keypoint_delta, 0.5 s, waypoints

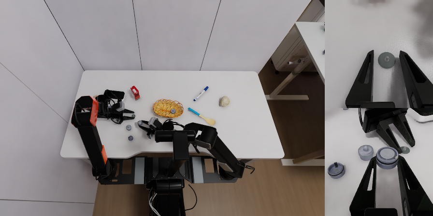R -109 882 397, -89 15 43, 43 0 90, 26. L -168 924 472, 89 44 14, 17 -2 -99, 33. Camera 937, 1 87 49, 100 -1 0

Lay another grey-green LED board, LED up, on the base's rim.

R500501500511499523489499477 L499499500500500498498499507
